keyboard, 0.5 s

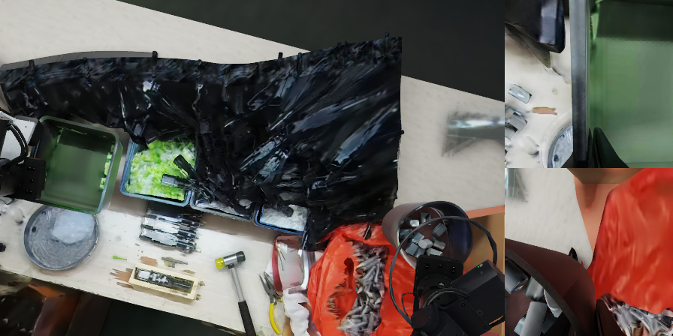R 425 682 1, 47 79 39, 3 42 -90, 14. L -293 737 169, 15 94 31, 98 -11 -14, 3. Camera 890, 13 96 25, 99 -13 0

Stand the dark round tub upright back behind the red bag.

R> d22 r1 i1 e2 x5 L> a1 f19 s1 k4 j1 x3
